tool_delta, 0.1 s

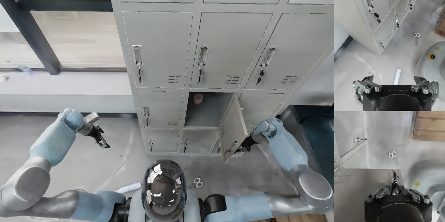R 419 1113 466, -37 93 -3, 4 -2 -100, 17. L -334 988 477, 26 96 14, 50 -1 -86, 103. Camera 1778, 0 83 56, 100 0 0

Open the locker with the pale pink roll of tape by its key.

R507495496501500498483
